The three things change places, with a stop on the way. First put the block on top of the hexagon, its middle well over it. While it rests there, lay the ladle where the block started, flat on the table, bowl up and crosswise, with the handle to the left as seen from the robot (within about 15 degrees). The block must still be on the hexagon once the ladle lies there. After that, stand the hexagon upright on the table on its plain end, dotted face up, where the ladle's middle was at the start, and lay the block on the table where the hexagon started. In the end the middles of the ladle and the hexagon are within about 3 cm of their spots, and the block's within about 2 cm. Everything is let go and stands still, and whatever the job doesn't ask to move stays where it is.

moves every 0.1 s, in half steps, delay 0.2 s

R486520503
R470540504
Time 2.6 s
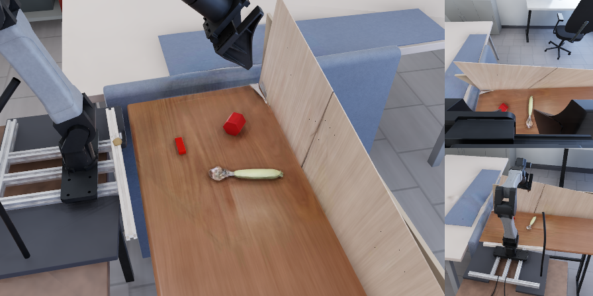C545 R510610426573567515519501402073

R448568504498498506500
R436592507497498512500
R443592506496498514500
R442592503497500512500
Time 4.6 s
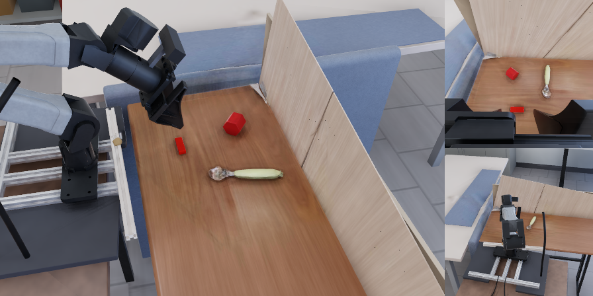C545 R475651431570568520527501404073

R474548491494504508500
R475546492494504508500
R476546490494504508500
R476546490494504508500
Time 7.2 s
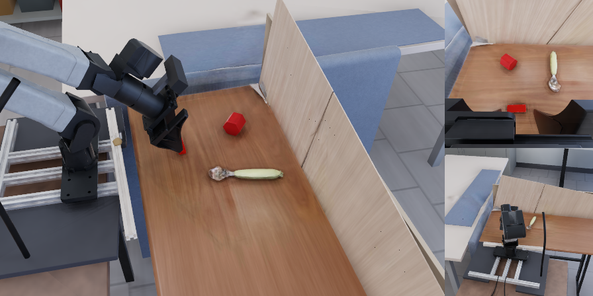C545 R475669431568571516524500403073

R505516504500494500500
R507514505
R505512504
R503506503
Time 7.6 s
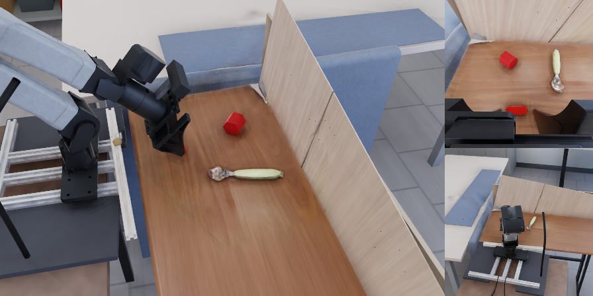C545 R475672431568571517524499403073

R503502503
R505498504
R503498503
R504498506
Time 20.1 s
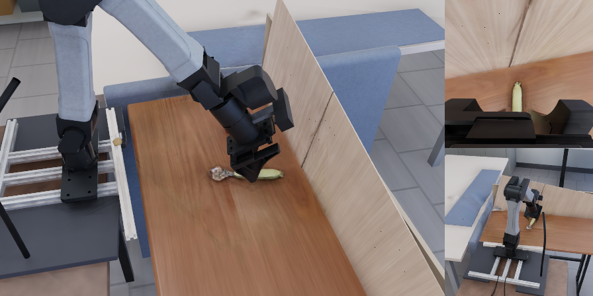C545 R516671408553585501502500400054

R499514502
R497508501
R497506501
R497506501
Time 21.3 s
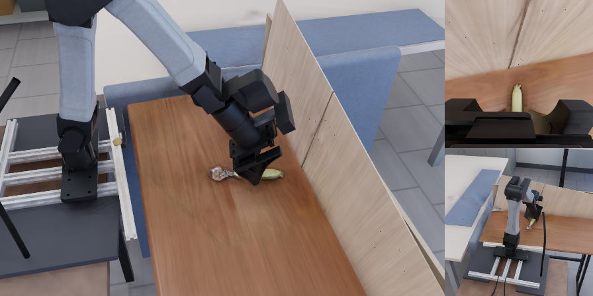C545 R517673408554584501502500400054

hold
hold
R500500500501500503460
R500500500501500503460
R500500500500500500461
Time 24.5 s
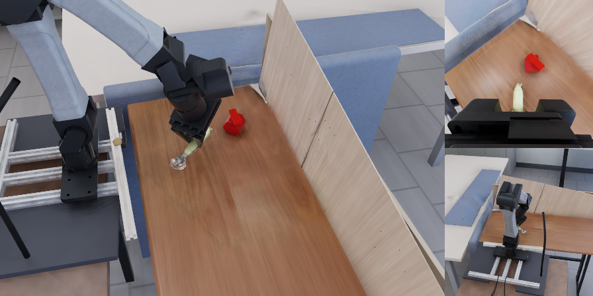C545 R482666427513586549594505465020

R485482539505440485490
R488482538505440485490
R492482538505440485490
R500496535505448483490
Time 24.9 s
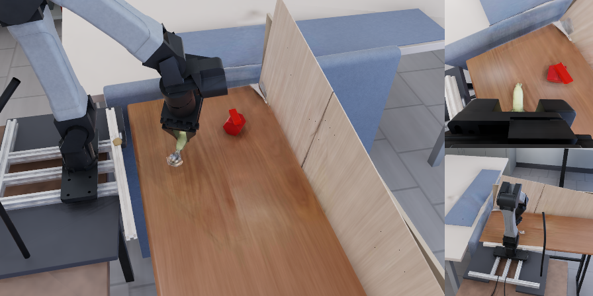C545 R475666431498586551600506493020

R507510529506458485490
R501518522505466489490
R503516519504474491490
R502514516506482492490
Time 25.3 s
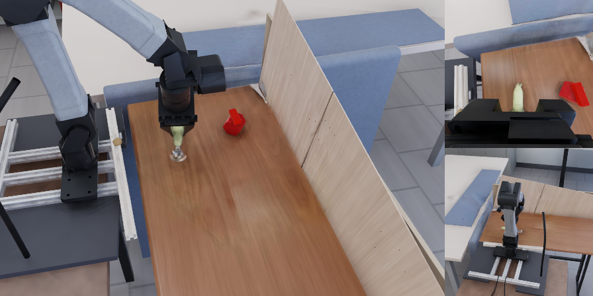C545 R474668434491586551599504511020

R500518511504488495490
R499520508503492497490
R497520507503494497490
R497518507503494497490
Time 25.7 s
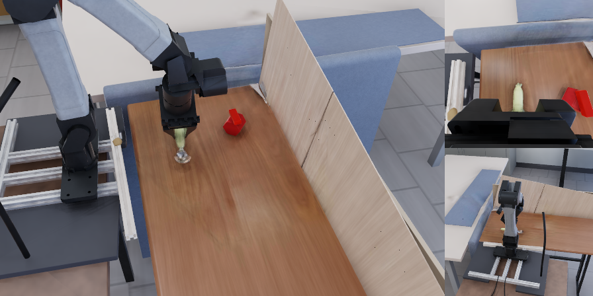C545 R475670435490586551599502516020

R497516507503494497490
R497510507503494497490
R499504508503494497490
R499502508503494497490
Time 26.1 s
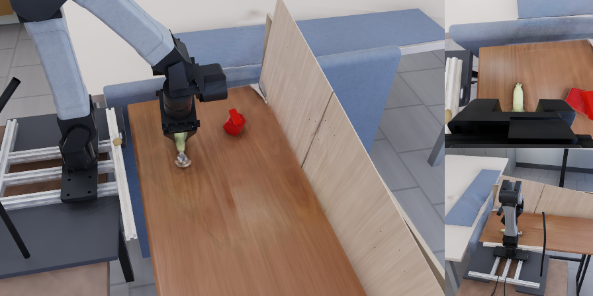C545 R474673435490586551599502517020

R499502508503496497490
R500500509504496495490
R500500509503496497490
R499500508
R500498504
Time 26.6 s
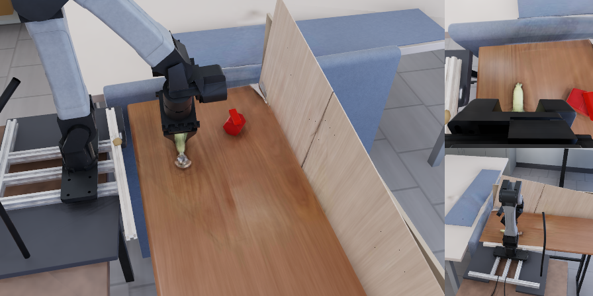C545 R474673435490585551598501517020

hold
hold
hold
R500500500501500498540
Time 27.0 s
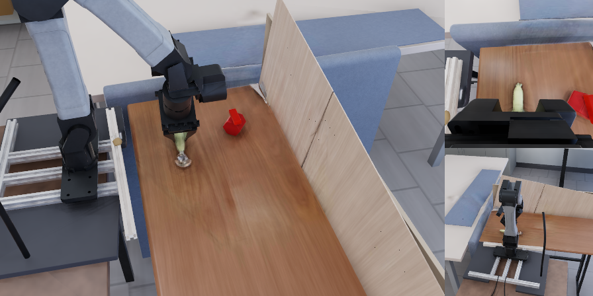C545 R474673436489585552598501519019

R500500500501500498540
R500498500501500498540
R502498501499500497527
R504498500499500497508
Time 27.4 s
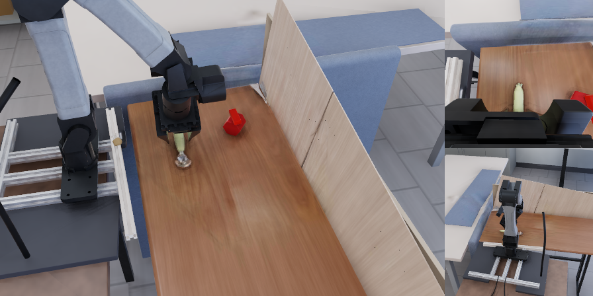C545 R474673436489585552598501519064

R503498499499500497505
R503498499
hold
hold
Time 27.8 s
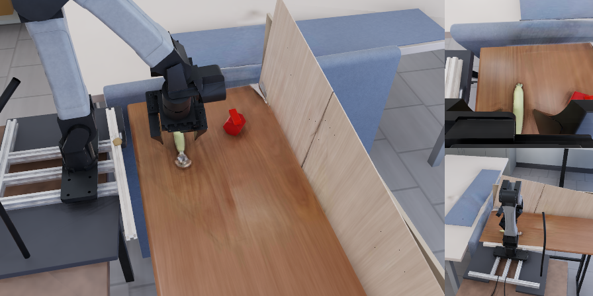C545 R474673436490585552598500519072

R501480494500502496500
R501462487502502490500
R509446489502514490500
R515444491504524495500
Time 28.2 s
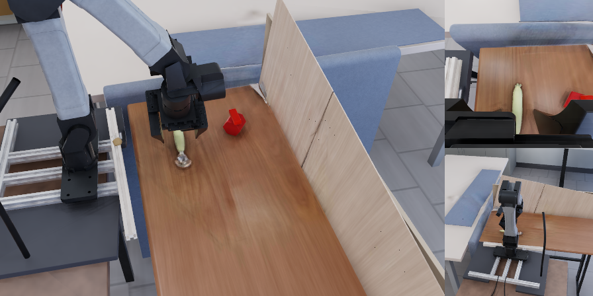C545 R474670436493585553598496519072

R519458497504536500500
R523468501506546501500
R528474506508554501500
R522480505507558503500
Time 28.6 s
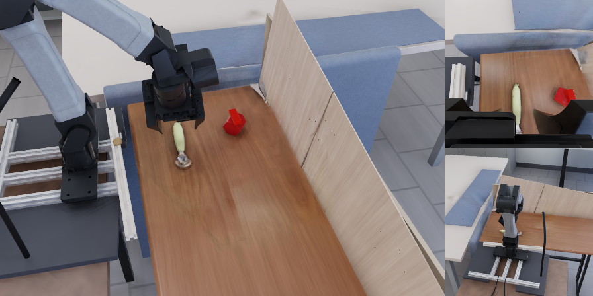C545 R476663436503583555599491508072

R513488501507560509500
R508492501508560512500
R512492503508560512500
R513492501508560512500
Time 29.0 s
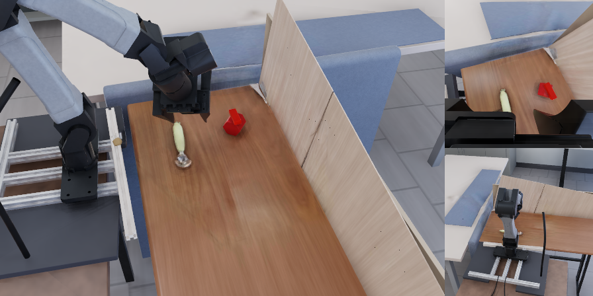C545 R482659438522579557597487481072

R514494502508560512500
R517494501509562510500
R520494500509562510500
R520494498509562510500
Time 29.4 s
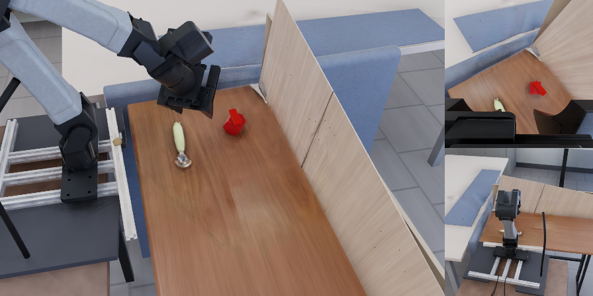C545 R486656440536576554589489457072

R527492499509562508500
R530490500510564507500
R534488502509564504500
R536488502509564504500
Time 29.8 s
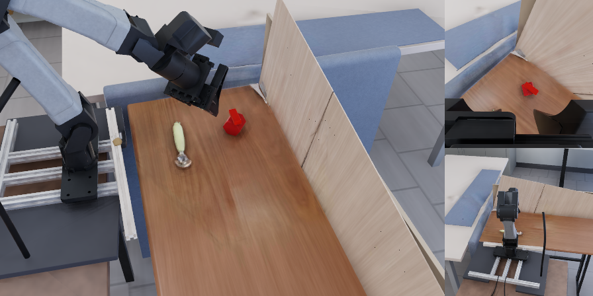C545 R490654442549574547575492434072

R540488502509562504500
R544486499510560502500
R543482501509548500500
R540482502507542499500
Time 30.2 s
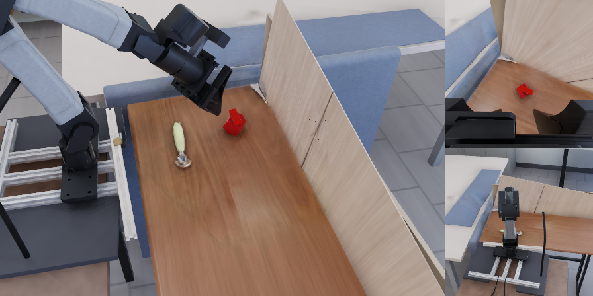C545 R493654443559573535555496417072

R538484503507536499500
R535484504507534499500
R533484505505530498500
R532484507505528498500
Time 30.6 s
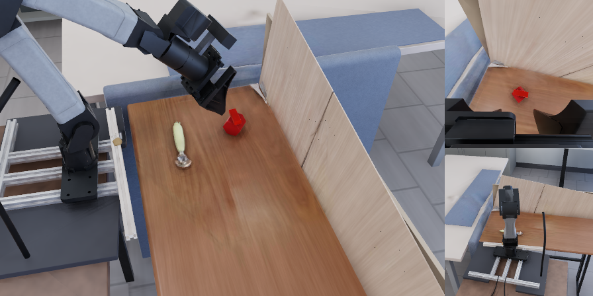C545 R497652444564572526539499408072

R534486506505528498500
R531486505505524498500
R524488504503518499500
R520490504503512499500
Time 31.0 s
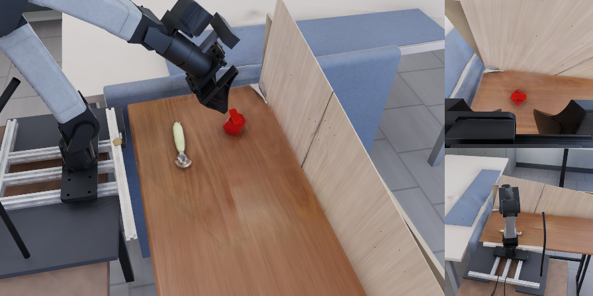C545 R499652444567571521531500405072

R520490504503508499500
R518494503500506500500
R515494505
R513494501
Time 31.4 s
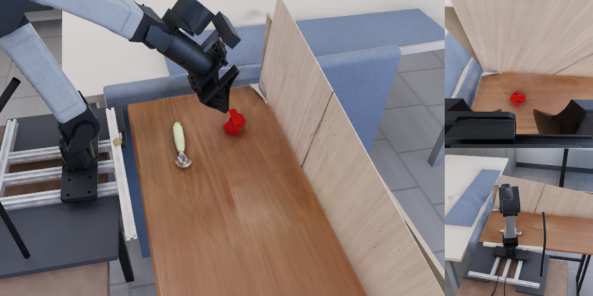C545 R500651444568571520528500404072

R506496501
hold
hold
hold
